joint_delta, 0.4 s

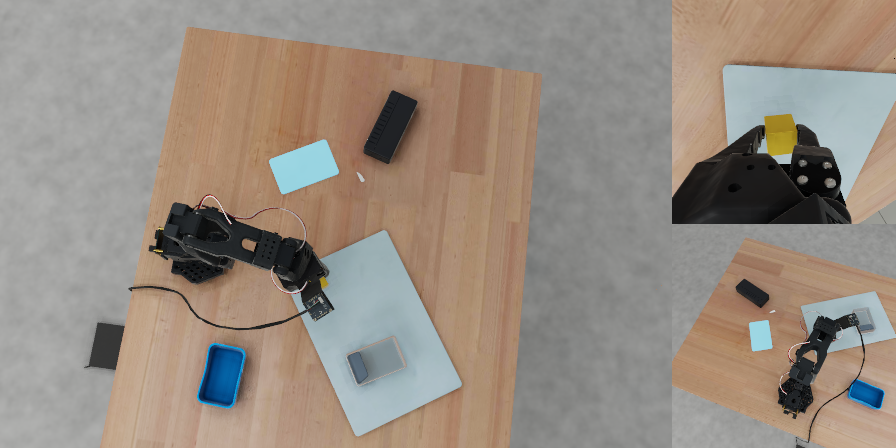R joints 9 -20 38 59 50, 189 -25 58, 25 -4 -97, 76 62 17, 24. Camera 245 -215 1292, -3 22 -97, 99 13 0

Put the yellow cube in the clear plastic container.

R575641315496512483
